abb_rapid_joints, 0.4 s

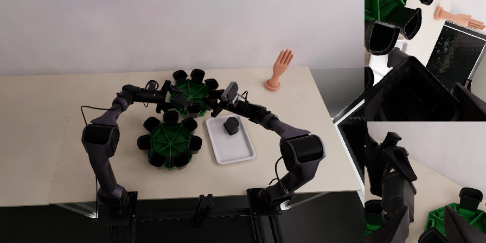R joints 13 99 -51 -67 -48 47, 383 -68 259, 54 82 -20, 83 -56 -3, 38. L joints -11 110 -78 -73 59 2, 410 62 209, 21 -88 -43, 36 -34 87, 74. Camera -178 41 1010, 50 0 -86, -1 -100 -1
T_ROB_R: MoveAbsJ [13.2,98.6,-51.0,-66.6,-47.9,47.0], vmax, fine, tool0;
T_ROB_R: g_MoveTo 37.7;
T_ROB_L: MoveAbsJ [-10.9,109.8,-78.0,-73.3,59.1,2.1], vmax, fine, tool0;
T_ROB_L: g_MoveTo 73.6;

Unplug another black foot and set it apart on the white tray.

T_ROB_R: MoveAbsJ [10.1,91.2,-45.9,-72.2,-59.5,51.3], vmax, fine, tool0;
T_ROB_R: g_MoveTo 38.0;
T_ROB_L: MoveAbsJ [-13.5,104.3,-71.4,-79.4,62.3,-6.6], vmax, fine, tool0;
T_ROB_L: g_MoveTo 62.5;
